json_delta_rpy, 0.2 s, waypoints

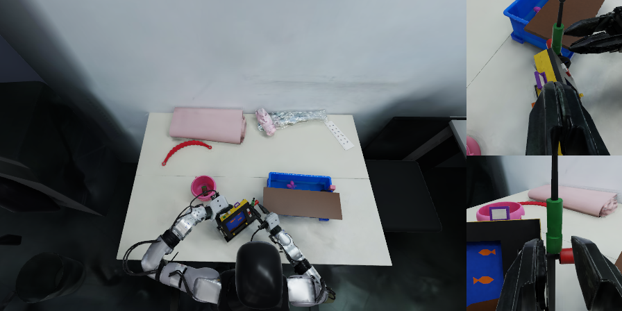R 294 -27 149, 77 63 -2, 63 -77 -1, 24. L 280 81 202, 38 -76 -53, -90 -45 0, 0. Camera 15 51 1146, 47 3 -88, 4 -100 -1

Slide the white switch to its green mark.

{"right": {"position": {"x": -6.3, "y": -6.2, "z": 12.2}, "rotation": {"roll": 1.4, "pitch": -2.4, "yaw": 0.1}, "grip": 0.31}, "left": {"position": {"x": 6.1, "y": 2.7, "z": -8.8}, "rotation": {"roll": 1.5, "pitch": 1.0, "yaw": -0.5}}}
